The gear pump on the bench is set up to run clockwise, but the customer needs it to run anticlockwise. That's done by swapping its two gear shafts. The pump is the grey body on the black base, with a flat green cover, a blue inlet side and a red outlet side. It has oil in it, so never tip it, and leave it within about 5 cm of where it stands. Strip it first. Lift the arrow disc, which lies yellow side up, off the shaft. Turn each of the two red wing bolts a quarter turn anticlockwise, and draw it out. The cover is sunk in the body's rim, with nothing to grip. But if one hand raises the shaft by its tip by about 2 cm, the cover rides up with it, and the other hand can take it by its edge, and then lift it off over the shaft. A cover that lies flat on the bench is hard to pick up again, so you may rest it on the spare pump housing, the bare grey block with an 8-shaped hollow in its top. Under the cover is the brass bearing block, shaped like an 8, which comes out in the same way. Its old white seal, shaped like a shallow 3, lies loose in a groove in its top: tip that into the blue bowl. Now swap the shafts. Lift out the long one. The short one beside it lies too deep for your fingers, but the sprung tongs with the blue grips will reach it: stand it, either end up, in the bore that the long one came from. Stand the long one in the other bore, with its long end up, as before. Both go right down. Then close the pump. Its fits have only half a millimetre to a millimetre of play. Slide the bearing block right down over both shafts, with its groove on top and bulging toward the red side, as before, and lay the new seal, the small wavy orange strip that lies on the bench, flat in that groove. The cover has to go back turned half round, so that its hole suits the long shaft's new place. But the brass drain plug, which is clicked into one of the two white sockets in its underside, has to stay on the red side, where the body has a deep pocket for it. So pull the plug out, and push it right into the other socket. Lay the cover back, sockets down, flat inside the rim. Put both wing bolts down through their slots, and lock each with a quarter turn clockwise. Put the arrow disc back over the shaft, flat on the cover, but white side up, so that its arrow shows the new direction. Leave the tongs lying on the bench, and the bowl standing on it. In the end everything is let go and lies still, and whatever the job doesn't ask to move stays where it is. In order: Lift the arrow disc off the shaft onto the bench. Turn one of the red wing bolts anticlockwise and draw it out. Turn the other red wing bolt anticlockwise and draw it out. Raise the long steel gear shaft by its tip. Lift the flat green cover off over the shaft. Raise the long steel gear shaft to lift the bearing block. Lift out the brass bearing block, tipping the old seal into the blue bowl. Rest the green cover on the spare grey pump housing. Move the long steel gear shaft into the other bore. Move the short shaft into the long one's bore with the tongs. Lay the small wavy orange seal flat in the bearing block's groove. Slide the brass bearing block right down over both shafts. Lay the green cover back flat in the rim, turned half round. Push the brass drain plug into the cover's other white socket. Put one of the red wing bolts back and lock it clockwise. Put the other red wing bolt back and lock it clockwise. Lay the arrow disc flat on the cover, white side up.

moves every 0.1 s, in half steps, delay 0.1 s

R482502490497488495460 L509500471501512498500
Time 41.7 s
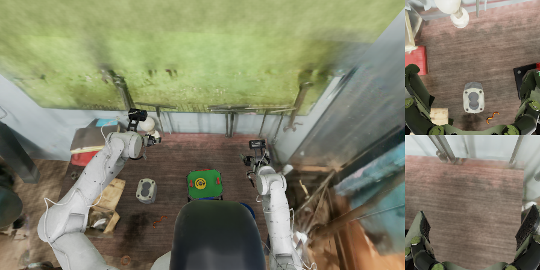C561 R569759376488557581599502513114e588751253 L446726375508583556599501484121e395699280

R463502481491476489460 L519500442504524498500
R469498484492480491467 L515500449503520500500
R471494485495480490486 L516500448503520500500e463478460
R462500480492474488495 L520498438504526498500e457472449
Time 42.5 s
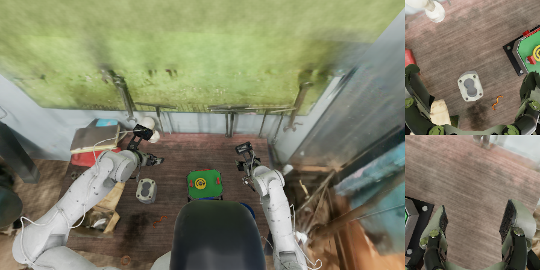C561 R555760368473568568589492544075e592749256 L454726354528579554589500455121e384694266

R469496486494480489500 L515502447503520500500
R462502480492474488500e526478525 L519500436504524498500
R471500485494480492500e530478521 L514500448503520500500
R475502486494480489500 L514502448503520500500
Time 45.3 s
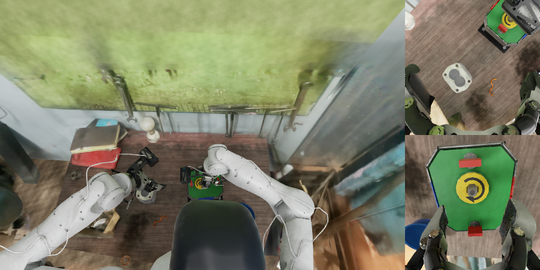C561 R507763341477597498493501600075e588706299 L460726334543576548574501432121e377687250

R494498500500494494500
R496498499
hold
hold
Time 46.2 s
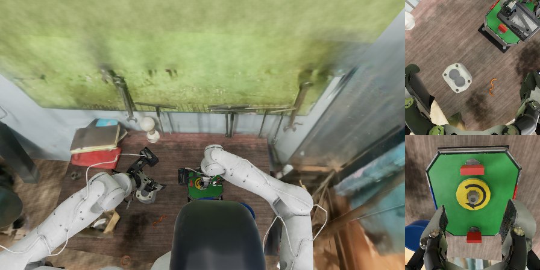C561 R507768341479598498491500600075e586703300 L460726334543576548574501432121e377687250

R498536496e499476507
R506522502
R502510504
R499504502
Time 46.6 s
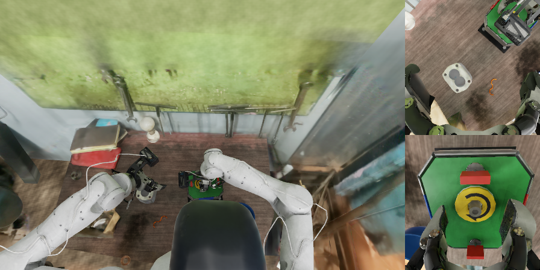C561 R506773341479598498490500600075e586702301 L460726334543576548574501432121e377687250

R498502499500500500460
R498502499500500500460
R498502499500500500460
R498502499500500500460
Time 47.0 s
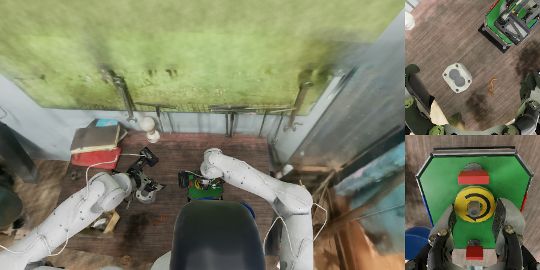C561 R506773341479598498490500600051e586702301 L460726334543576548574501432121e377687250

R498502499500500500460
R498500499500500500460
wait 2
R498474499
R498446499
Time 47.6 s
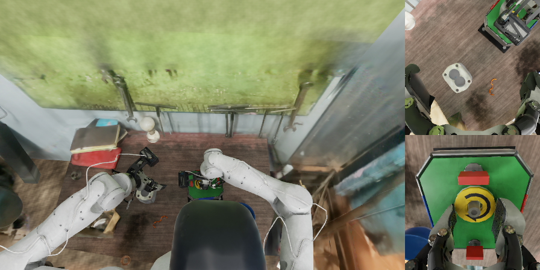C561 R506770340480598497490501600051e586699301 L460726334543576548574501432121e377687250

R496440505493506505490e503450508 L514504526506504484460
R495452503482514508490e498450509 L527510551511506470460
R504468511479520506490 L527522548508504464468
R499474507476522509490 L531522538508504464487
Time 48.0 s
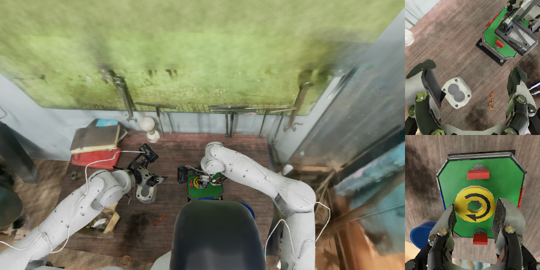C561 R505763340475596488498512599051e585694302 L465726342558563552570493429080e377689250

R496476505472522510490 L529522525509504465500
R495478503472522510490e488480505 L528522517509504465500
R493480505472524510490e488476505 L529524507508506467500
R501478508472524507490 L530524502508506467500
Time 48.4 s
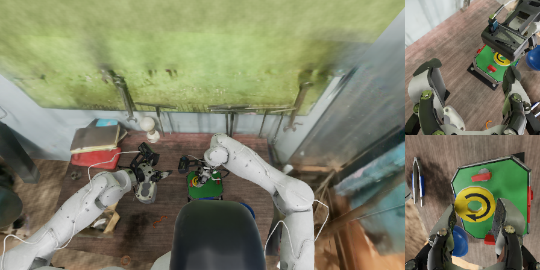C561 R504758339463588471514536592051e583693303 L473729346575538554563481425077e378695250

R499480507471522509490 L530524500509504465500
R493480505472522510490 L530524497509504465500
R493480502472524510490e493492502 L529524488508506467500
R493478502471524512490e496490502 L529522485508506467500
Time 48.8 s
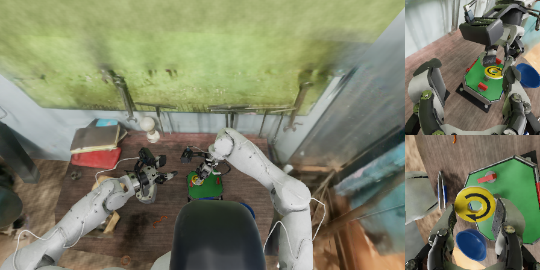C561 R502754338452578460523555580051e581693303 L479731346583516553556474421077e380702250

R501482508472522507490 L530524475509506465500
R498480506472522507490 L532524467510506464500
R493480502472524510490 L531524453508506464500
R493480502471524512490 L530522444508504464500
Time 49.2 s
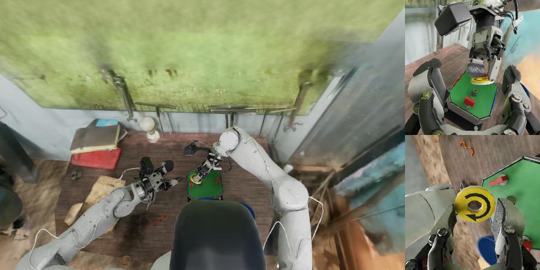C561 R500750339440566454531572563051e580694303 L485733339586488550545469416077e383711249

R502490504483514507490e503496500 L519520463502502480500
R502488504483514507490e506492500 L508516488497502495500
R502482504475520507490
R500480506472522510490
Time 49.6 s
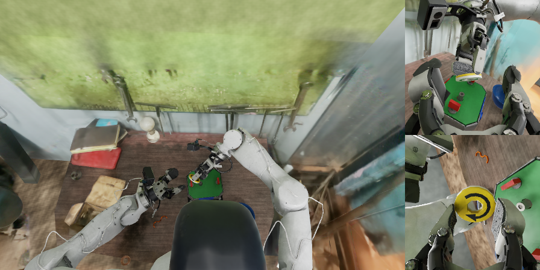C561 R499747338431554452533583545051e582695303 L487735335585481549541466415077e386716248

R499480504472522510490
R497478503471524512490
R496480502471524512490
R497480500471522512490
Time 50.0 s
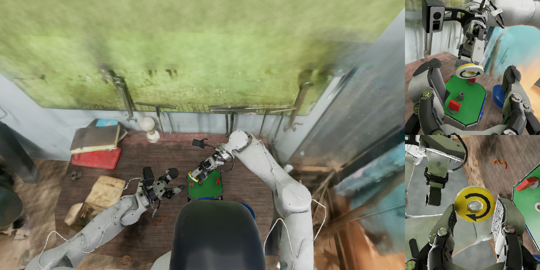C561 R498743339418536456532593518051e587700301 L487735335585480549541466415077e386716248

R496478502471522512490
R497478503471522512490
R497478500471522512490
R500486500483514507490
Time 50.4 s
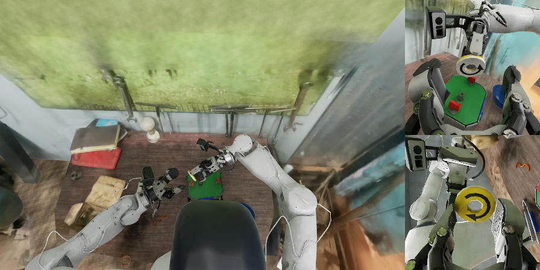C561 R497740339410522462526596495051e591703299 L487735335585480549541466415077e386716248

R503488500486512507490
R497482503482514508490e522500490
R500486503481514507490e522502490
R502490501483514504490
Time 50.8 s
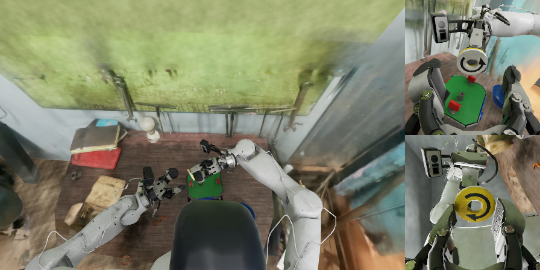C561 R496737339406514470520596480051e597705296 L487735335585480549541466415077e386716248

R502486501483514507490
R500484500482514508490
R502488501488510505490
R503494500
